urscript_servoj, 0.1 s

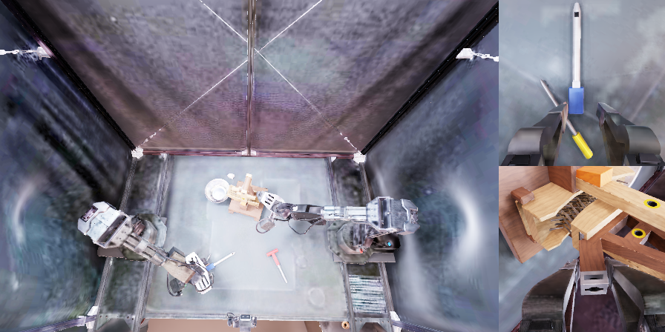R joints -10 -4 37 -68 25 -22, 167 -56 139, 50 57 -65, 17 68 72, 22. L joints -29 4 35 14 47 109, -132 156 44, 10 -17 -98, -85 -52 0, 32. Camera -165 3 1142, 42 -1 -91, 1 -100 1
servoj([-0.1779, -0.0625, 0.6463, -1.1826, 0.4356, -0.3804]) # right
rq_move(167) # right
servoj([-0.4990, 0.0782, 0.6146, 0.2383, 0.8139, 1.8962]) # left
rq_move(128) # left

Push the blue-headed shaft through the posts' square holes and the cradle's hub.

rq_move(217) # right
servoj([-0.4979, 0.1187, 0.6229, 0.2514, 0.7852, 1.8793]) # left
rq_move(127) # left
